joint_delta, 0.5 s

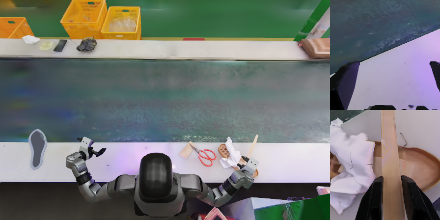R joints 4 -38 -65 -8 -5 79 47, 127 -480 75, 55 -40 -73, -60 -80 -1, 20. L joints 4 58 51 1 -13 44 -83, 228 342 135, 69 -41 -59, -47 -88 7, 81. Camera -145 -22 1052, 56 -1 -83, 0 -100 1

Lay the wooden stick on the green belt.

R456512616402515545502488
